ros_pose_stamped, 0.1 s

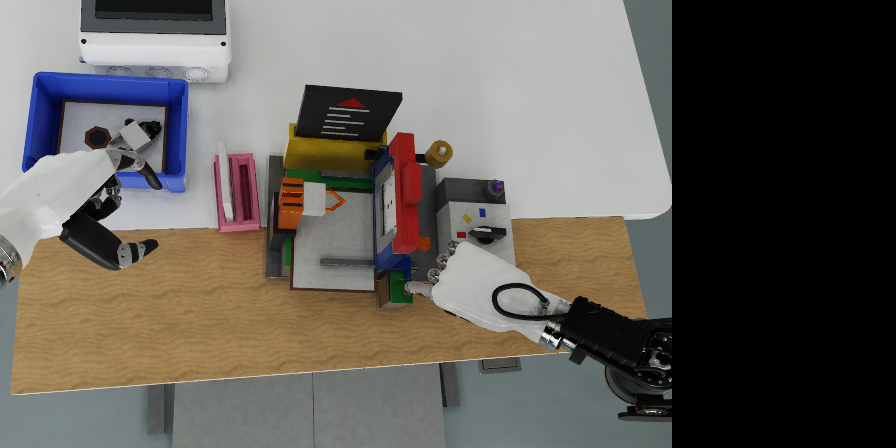R 263 -41 82, -35 35 -87, 32 91 24, 55, tips -114 105 153, -126 179 163, -106 114 121, -122 112 104, -143 110 95. L 336 284 209, -2 -85 -53, 100 -3 1, 53, tips 47 102 187, 50 188 197, 52 125 145, 71 129 131, 93 133 126. Camera 153 203 774, 29 -17 -94, -4 -98 17
right_pose: {position: {x: 0.2631, y: -0.0413, z: 0.0822}, orientation: {x: -0.136, y: -0.957, z: -0.156, w: 0.204}}
right_gripper: {position: 0.0550}
right_thumb: {thumb_x: -0.1145, thumb_y: 0.1054, thumb_z: 0.1527}
right_index: {index_x: -0.1259, index_y: 0.1791, index_z: 0.1632}
right_middle: {middle_x: -0.1063, middle_y: 0.1141, middle_z: 0.1210}
right_ring: {ring_x: -0.1221, ring_y: 0.1121, ring_z: 0.1043}
right_little: {little_x: -0.1435, little_y: 0.1101, little_z: 0.0954}
left_pose: {position: {x: 0.3359, y: 0.2839, z: 0.2094}, orientation: {x: 0.630, y: 0.609, z: -0.345, w: 0.338}}
left_gripper: {position: 0.0530}
left_thumb: {thumb_x: 0.0474, thumb_y: 0.1021, thumb_z: 0.1865}
left_index: {index_x: 0.0501, index_y: 0.1881, index_z: 0.1966}
left_middle: {middle_x: 0.0523, middle_y: 0.1247, middle_z: 0.1446}
left_ring: {ring_x: 0.0706, ring_y: 0.1295, ring_z: 0.1312}
left_little: {little_x: 0.0927, little_y: 0.1332, little_z: 0.1258}

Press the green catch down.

right_pose: {position: {x: 0.2628, y: -0.0405, z: 0.0826}, orientation: {x: -0.137, y: -0.957, z: -0.156, w: 0.204}}
right_gripper: {position: 0.0606}
right_thumb: {thumb_x: -0.1143, thumb_y: 0.1058, thumb_z: 0.1527}
right_index: {index_x: -0.1259, index_y: 0.1786, index_z: 0.1633}
right_ring: {ring_x: -0.1220, ring_y: 0.1121, ring_z: 0.1042}
left_gripper: {position: 0.0582}
left_thumb: {thumb_x: 0.0474, thumb_y: 0.1023, thumb_z: 0.1865}
left_index: {index_x: 0.0501, index_y: 0.1877, index_z: 0.1967}
